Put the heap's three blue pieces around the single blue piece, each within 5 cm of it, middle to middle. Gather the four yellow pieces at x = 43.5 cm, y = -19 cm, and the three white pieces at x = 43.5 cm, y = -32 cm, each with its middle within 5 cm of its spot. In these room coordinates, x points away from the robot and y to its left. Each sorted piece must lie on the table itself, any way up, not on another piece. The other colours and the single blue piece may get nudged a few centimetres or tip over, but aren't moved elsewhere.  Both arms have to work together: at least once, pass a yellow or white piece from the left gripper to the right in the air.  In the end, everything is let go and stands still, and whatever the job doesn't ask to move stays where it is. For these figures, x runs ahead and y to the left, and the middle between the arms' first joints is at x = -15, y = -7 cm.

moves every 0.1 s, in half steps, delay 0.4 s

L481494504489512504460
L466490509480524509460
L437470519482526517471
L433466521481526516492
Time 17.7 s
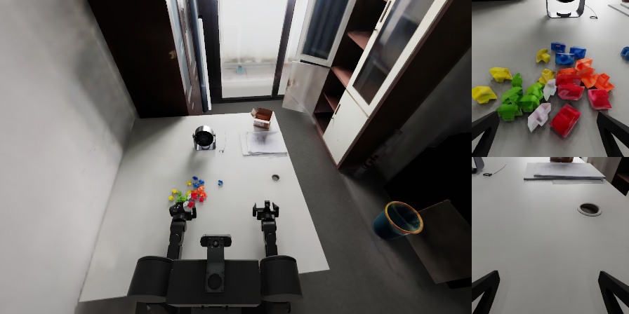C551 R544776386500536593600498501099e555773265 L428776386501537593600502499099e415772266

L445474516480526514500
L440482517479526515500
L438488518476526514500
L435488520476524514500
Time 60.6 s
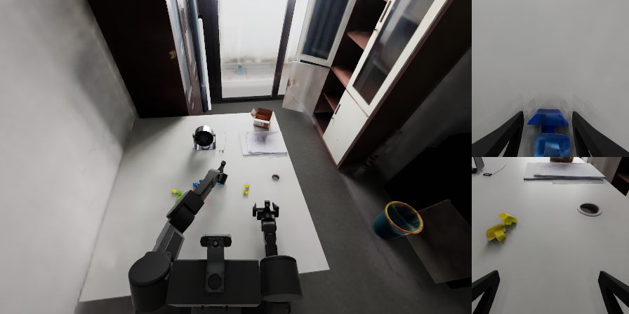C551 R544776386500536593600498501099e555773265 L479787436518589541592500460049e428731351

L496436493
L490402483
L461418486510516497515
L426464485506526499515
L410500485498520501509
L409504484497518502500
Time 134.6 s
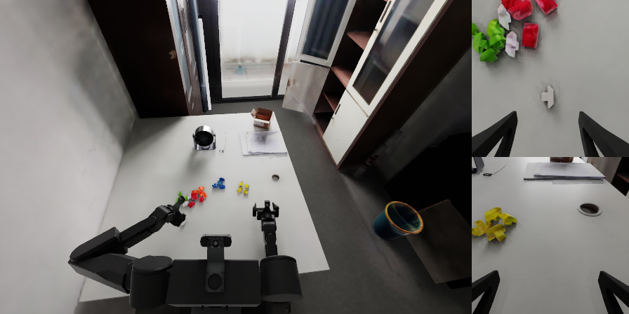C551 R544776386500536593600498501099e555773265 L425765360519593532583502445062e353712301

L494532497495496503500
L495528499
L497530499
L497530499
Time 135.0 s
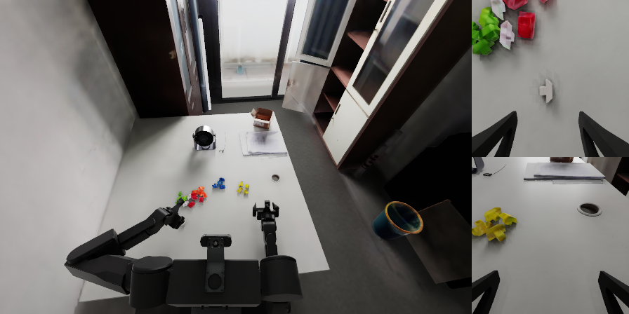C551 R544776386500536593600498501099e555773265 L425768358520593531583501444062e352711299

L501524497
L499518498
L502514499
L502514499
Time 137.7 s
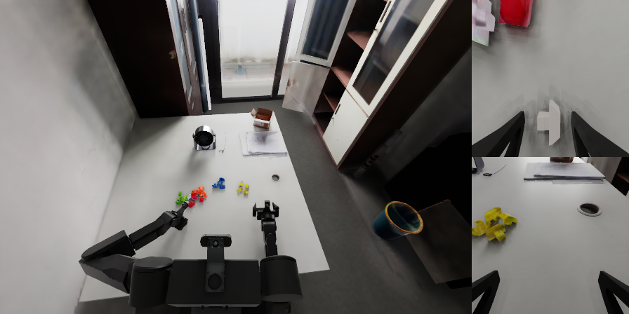C551 R544776386500536593600498501099e555773265 L426788363518594529585501447041e358722303

L500500500500500500495
L499484505500500500505
L499468510
L495432503
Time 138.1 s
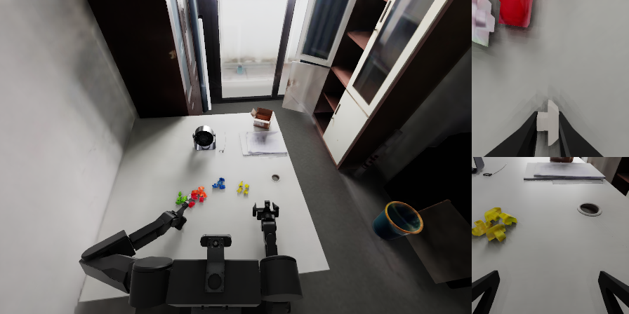C551 R544776386500536593600498501099e555773265 L426788363518594530584501446020e358722303

L490400494
L490416499508502498500
L493456504507502500500
L500484504e500502496
L501486506
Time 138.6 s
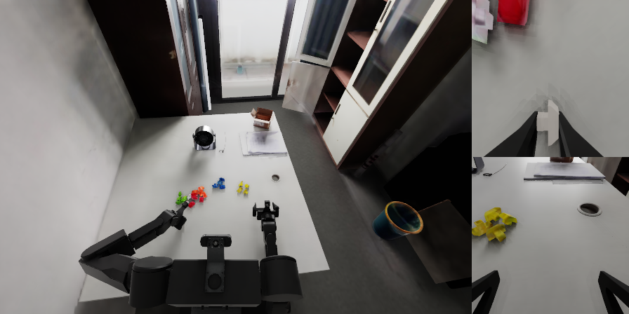C551 R544776386500536593600498501099e555773265 L426783361518595526584499446020e357720303

L504488507
L505494501
L503494501
L503494501
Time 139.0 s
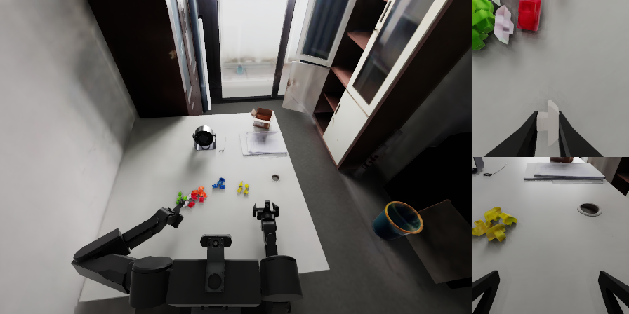C551 R544776386500536593600498501099e555773265 L423776361517594528585501447020e355716301

L503494501
L501496502
hold
hold
hold
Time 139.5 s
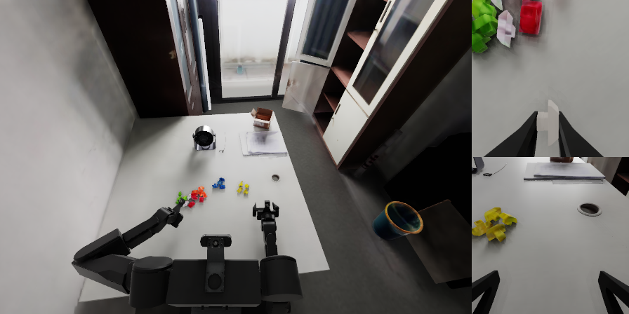C551 R544776386500536593600498501099e555773265 L424775362517594529584501447020e355716301

R479492508500486500495 L517494513497498490500
R458482515500470500495 L534490526493496483500
R455472522502464499492 L549486541491492477500
R458466527503466498492 L548480558492490475500
R473482518502480499492 L525486543495492484500
R471486517500480500492 L522488545494490485500
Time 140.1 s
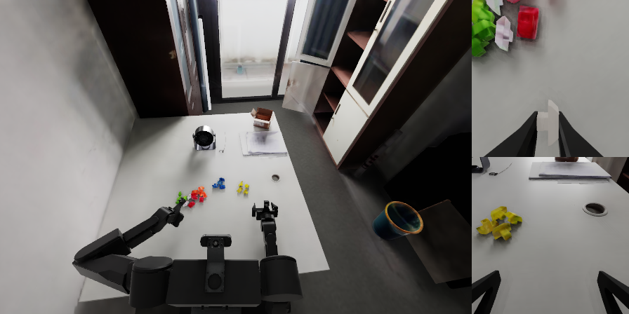C551 R541775386493537593600499507096e556773266 L427774362521594528584497446020e356717302

R459484517498470501492 L536486546490490478500
R474482520503478498492 L532484546495492484500
R477480520503480498493 L531486545494492482500
R460488514497470499495 L536486546490492478500
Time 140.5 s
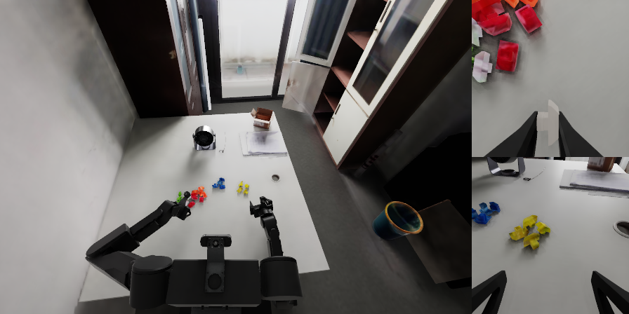C551 R533771389474535590596499528084e563771272 L436771368534591523584481449020e361723307

R472484519501478497500 L526490545494492485500
R476480523503480498500 L536486546494492482500
R461486516500470500500 L539488547489490477500
R472488519499478498500 L531490545492492482500
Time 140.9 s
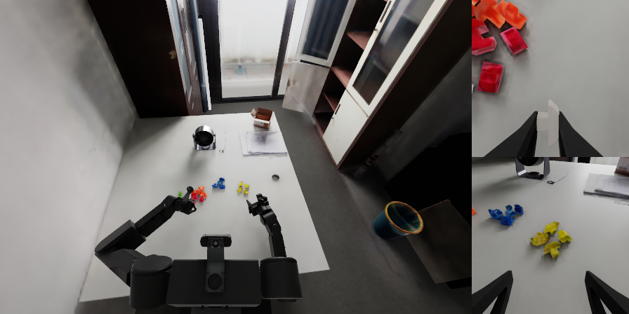C551 R525768391457535583589501545072e568769278 L444769375546587520582467454020e365727312

R479484524501480497500 L534490545493492483500
R462486515500472500500 L537492550490490478500
R473488518499480498500 L529492546493492483500
R475484521499480498500 L535492544492494482500
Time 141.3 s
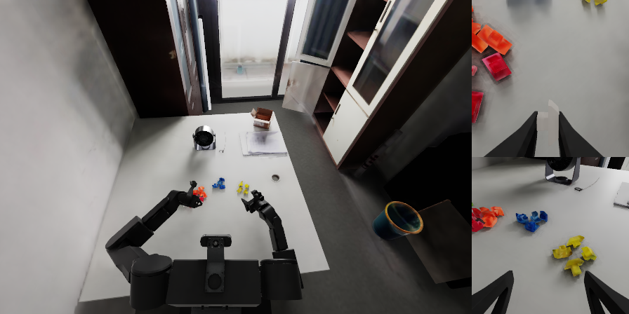C551 R517764393443534574579500561071e572767287 L453767381557581517579453459020e372732317

R463486517500470500500 L538492549489492477500
R474488520502480499500 L527494547493490483500e540520521
R477492525499482498500 L534494543492492482500e544522520
R463496517497472499500 L537496548490490478500
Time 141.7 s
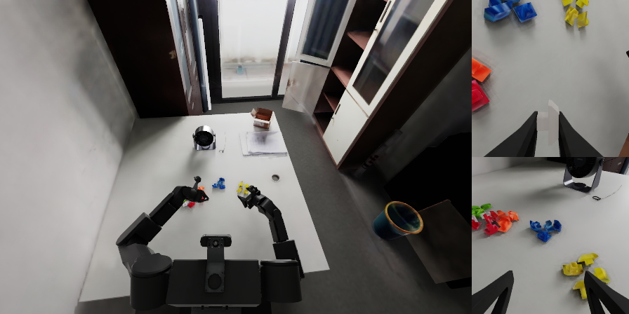C551 R511761396431534564568500573071e574763297 L461765388566574515573442464020e379736322

R471494522499480498500 L530506540490492483500
R477494525500484500500 L528500537492494486500
R470504513498480501500 L522494538491494484500
R471506517497482499500 L524492541493492483500
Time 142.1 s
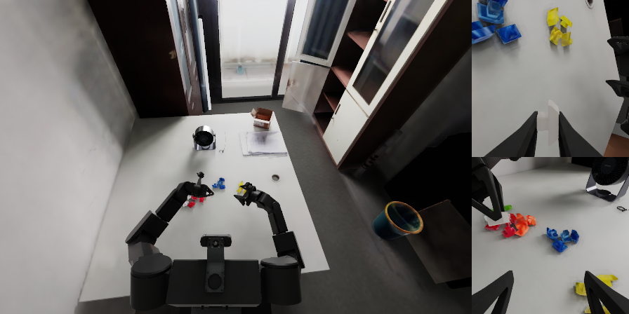C551 R503759397420534550553500585071e575759306 L469763395575564514565431470020e386740326

R481498518500486500500 L522496529493494488500
R478502513498492501500 L511498523495496491500
R477506511 L507496524496496493500
R476504507 L506494522496496493500
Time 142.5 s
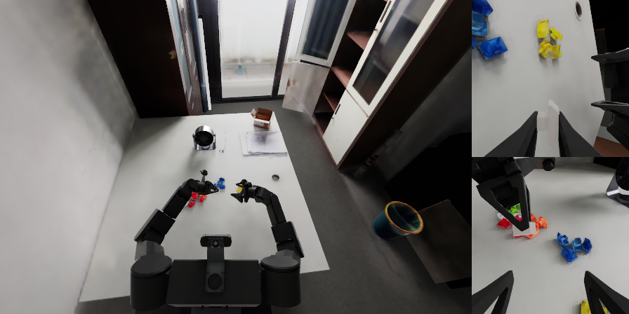C551 R498759400415535538541500591071e574755316 L476763401581557513558422475020e393742329

R479502508500496500500 L508494518496496493500
R483500510 L506496518496496493500
R484500512 L506496518496498493500
R479502508 L506494518497498495500
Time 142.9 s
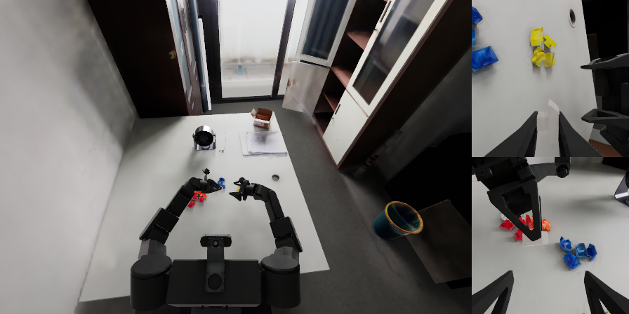C551 R495760402412534534536501593071e573753321 L480764404584552513554419478020e397743331

R484500505 L502494515
R490496503 L500494512
R496494505 L497494511
R496494505 L496494509
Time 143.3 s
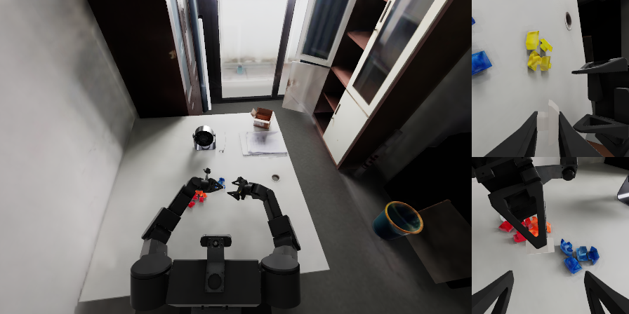C551 R493761403412535533536501593071e571752322 L482764405586550513551417480020e399744332

R496494505 L496494509
R496494505 L498494508
R498496504 L498496508
L499498503
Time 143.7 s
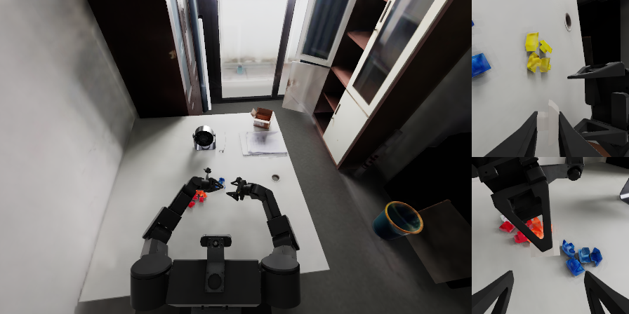C551 R491761403412535533535501594071e570753323 L482764406586549513551416480020e400744333

hold
hold
hold
hold
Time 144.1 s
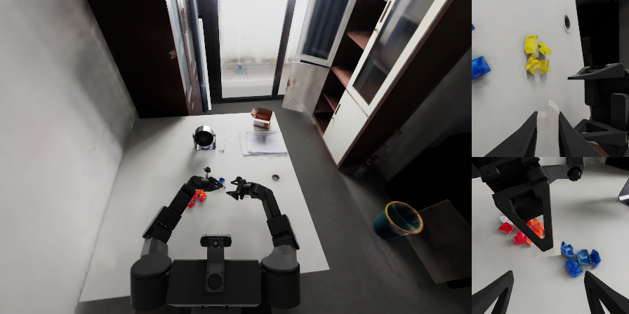C551 R491760403412534533535501594071e570752323 L482763407586549513551416481020e400743333

hold
R491494501
R483490503
R475484501
R475482501
R479490503
R480494502
R486500504
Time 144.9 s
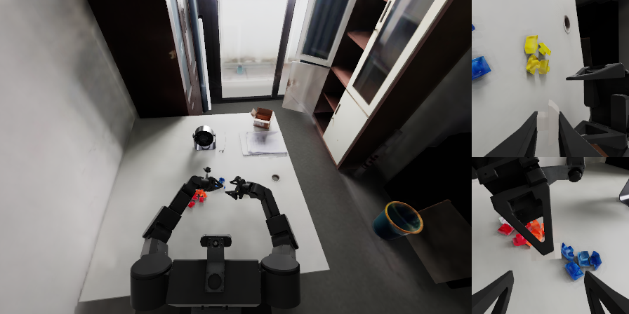C551 R489760404412535533535501594071e569752324 L482763407586549514551416481020e400743333

R488504503
R489508504
R489504504
R490504503
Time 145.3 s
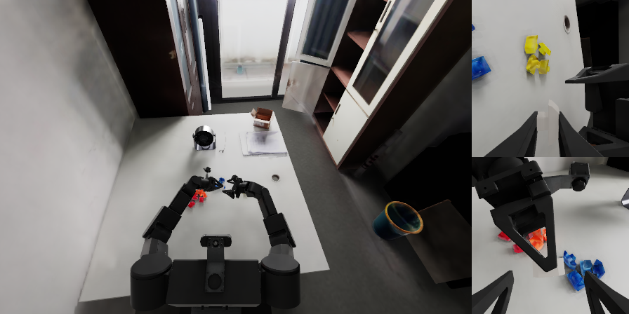C551 R485758405412534533535501594071e566752326 L482763407586549514551416481020e400743333

R495502503
hold
hold
R500500500500500500462
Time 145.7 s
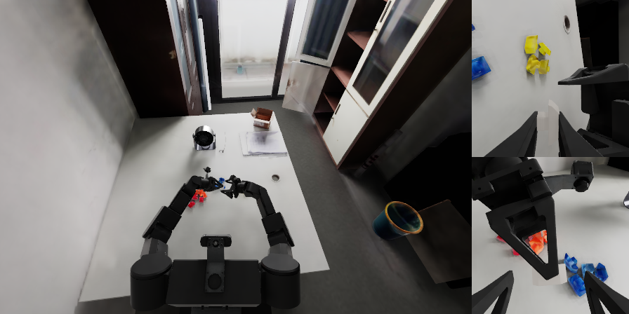C551 R483759405412534532535501594071e564753326 L482763407586549514551416481020e400743333

R500500500500500500462
R500500500500500500476
hold
hold
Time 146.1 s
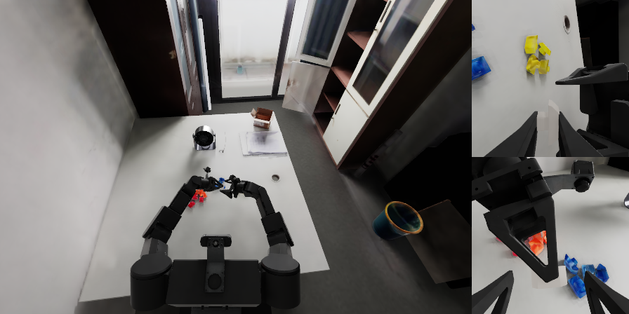C551 R482760405412534532535501594064e564753327 L482763407586549514551416481020e400743333

hold
hold
hold
hold
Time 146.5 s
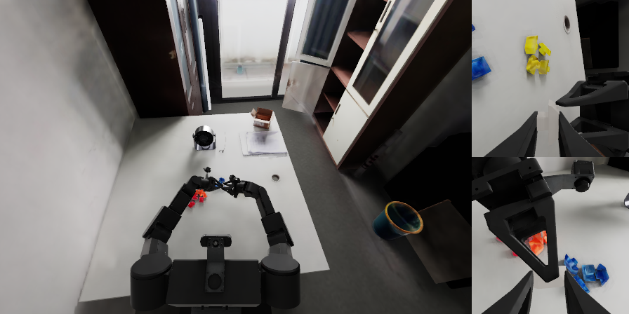C551 R482760405412534532535501594031e564752327 L482763407586549514551416481020e400743333

hold
hold
hold
R500500500500500500523
R500500500500500500523
R500500500500500500513
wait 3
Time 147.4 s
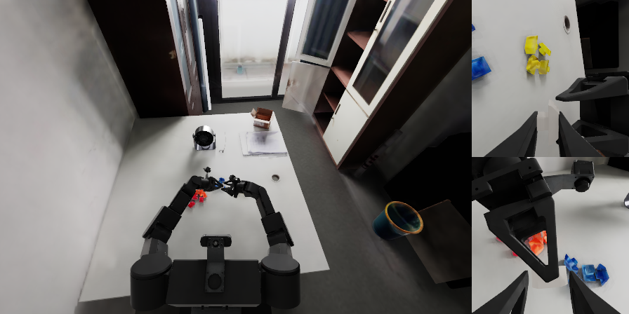C551 R482760405412534532535501594046e564752327 L482763407586549514551416481020e400743333

R501510502504494500500
R501516502506490499500
R505522504502492496500
R506516503502496496500
R501512502
R495508503
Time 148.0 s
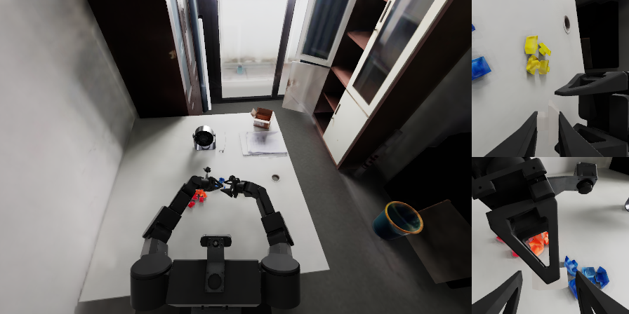C551 R482760406411533531532498595053e564752327 L482763407586549514551416481020e400743333

R493506504
R492504502
R488502500
R493502500
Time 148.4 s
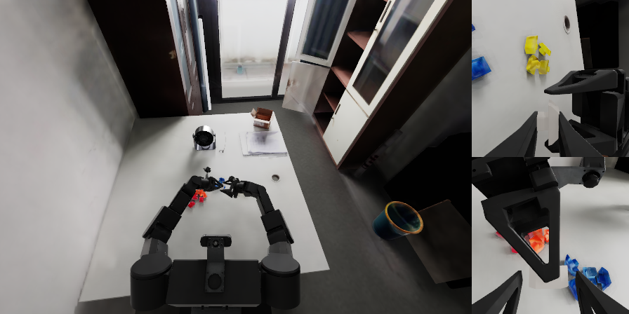C551 R481763406411534529529496596053e564750329 L482763407586549514551416481020e400743333

hold
R500500500500500500478
R500500500500500500478
R500500500500500500489
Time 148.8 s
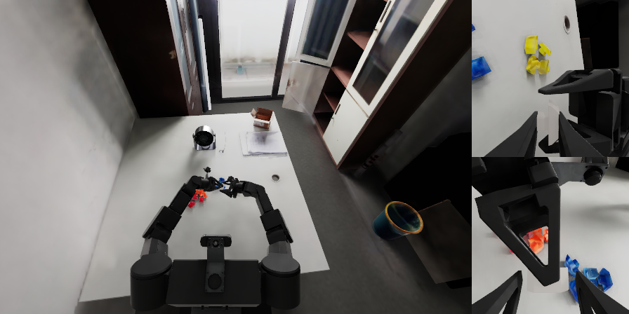C551 R480764406411534529529496596053e563750330 L482763407586549514551416481020e400743333

hold
hold
hold
R500500500500500500506
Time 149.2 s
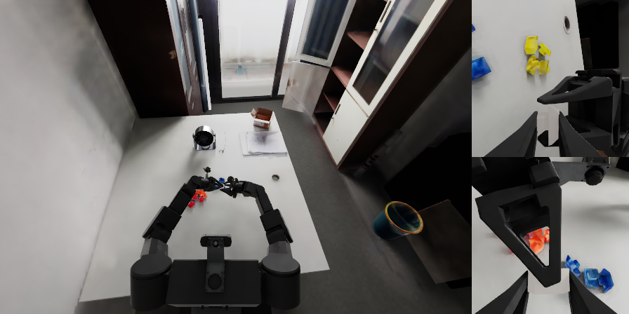C551 R480764406411534529529496596037e563750330 L482763407586549514551416481020e400743333

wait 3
L500500500500500500520
L500500500500500500520
L500500500500500500513
hold
hold
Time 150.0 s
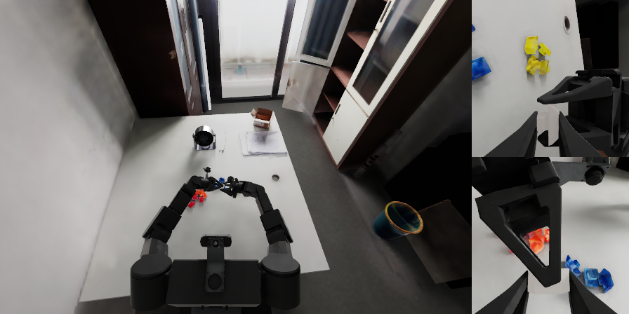C551 R480764406411534529529496596037e563750330 L482763407586549514551416481023e400743333

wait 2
R519494496 L483490498
R536488490 L466482494
R559486491498502497500 L447476492507502508500
R583492495496508489500 L427476490511504519500
R572500497496508489500 L439482492511504519500
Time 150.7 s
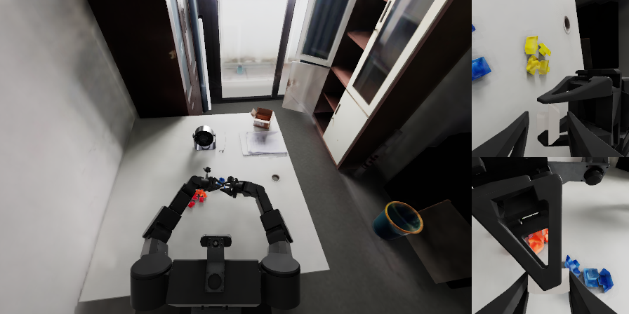C551 R480764406411535529529496596037e563750330 L482763407586548513550416481038e399743333

R563510500494506490500 L450484490514506520500
R564522506490508487500 L454492481514510524500
R571522514491510484500 L447498478512510525500
R578522519491510484500 L442498481512508525500
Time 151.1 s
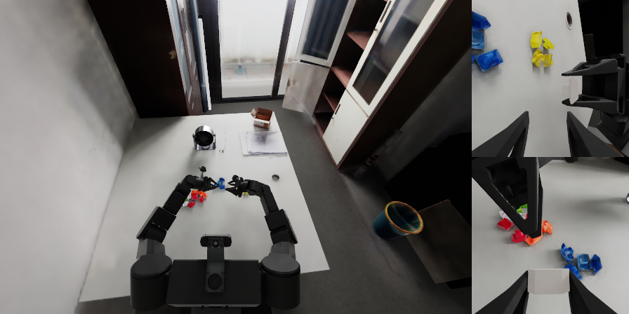C551 R490761406413540529530497595037e569749328 L473759405584552513554419478038e394741331

R577516524492508486500 L444498480515510526500
R572514525492508486500 L450500478514510524500
R574518524491510484500 L447502478511508523500
R575522521491510484500 L446502476512510525500
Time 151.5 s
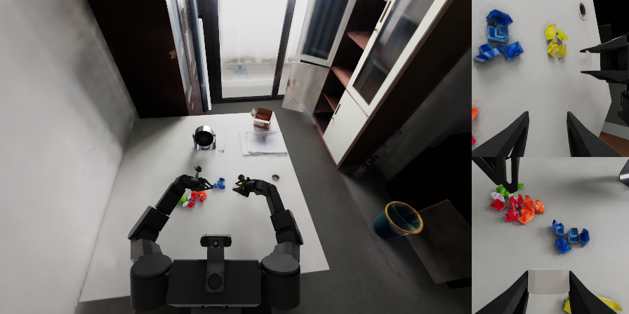C551 R501764407419550530534499594037e574746327 L464759402577563512564429470038e386736329

R569520520491508484500 L447502478514510524500e454460485
R575520521491510484500 L447502478514510524500e453456483
R576518523491510484500 L444502475513510527500
R575520521491508484500 L449500477512508525500
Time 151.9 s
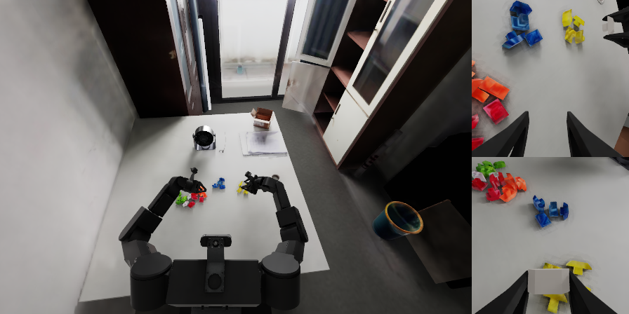C551 R514767412426559532539500592037e579742329 L455760398567573513571441461038e379732326

R573528522493510483500 L450502474511510523500
R574534524492510482500 L447502473512512525500
R567534516489510485500 L446504476510510524500
R551546516490510487500 L440506473512510528500e461456474
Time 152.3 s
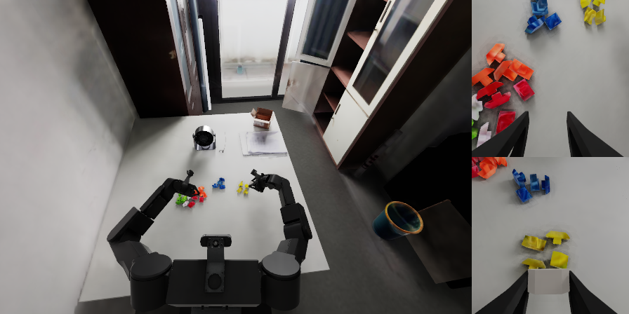C551 R526771416434568532544501590037e582737331 L445761394556582516577457453038e371725323

R538564513492508486500 L432508468516512532500e458450469
R518550503491506493500 L450502474510508522500
R504536500495502499500 L452506477510508522500
R490530503 L448516475514514529500
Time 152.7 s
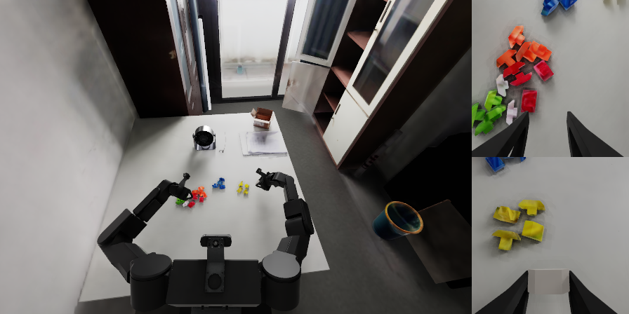C551 R538777421444577532549499587037e584732335 L435762389544588518579472445038e365720319

R491522501 L460514472507510519500
R498512497 L474536487502502511500
L495564499502504508500
L500560493497504506500
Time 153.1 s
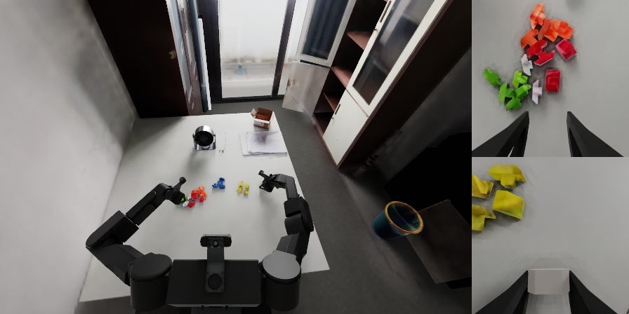C551 R543785422449580531551499586037e583730337 L425763386529592525578492438038e360714315

L499534491495500503500
L496508498
R499502498500500500514 L496506498
R499502498500500500514 L496506498
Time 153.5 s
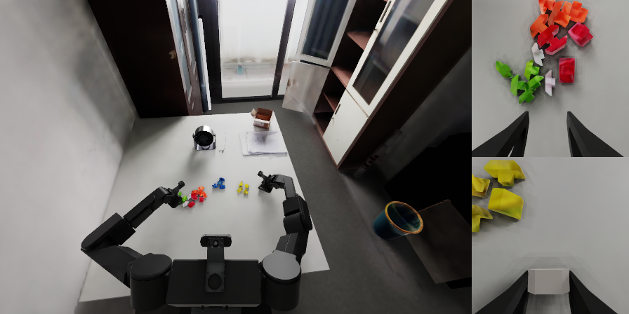C551 R542787422449581530551500586037e582729338 L421769385523593528576501435038e358713312

R499502498500500500510 L496506498
L496506498
L498506497
L497504499
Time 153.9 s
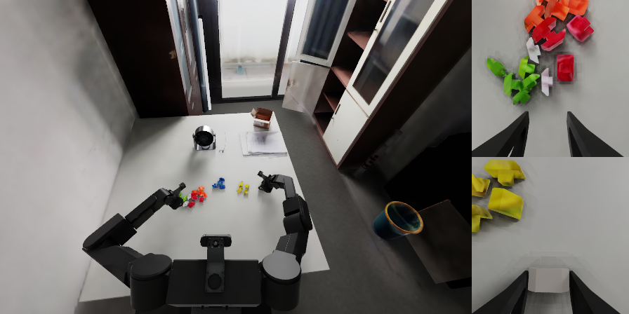C551 R542787422449581530551500586044e582729338 L421771384523594527576500435038e359714313

R505488501
R510474506
R512460505
R514454504
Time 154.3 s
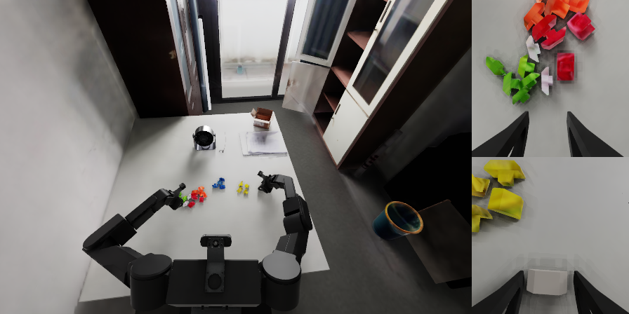C551 R542787422449581530551500586049e582729338 L421771384522594527576500435038e359714313

R515454503
R520468498
R514476496
R510484494
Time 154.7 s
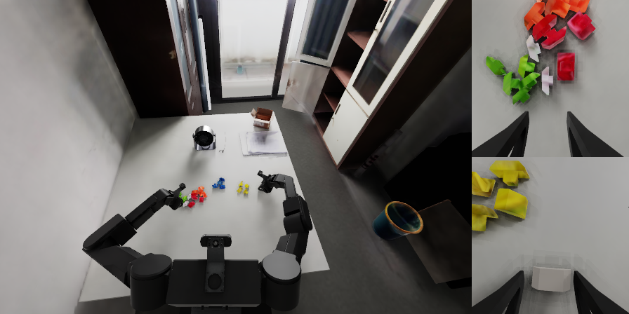C551 R542785421450582528551502586049e582729338 L421771384522594527576501435038e359714313

R510488494
R511490491
R513492490
R512494493
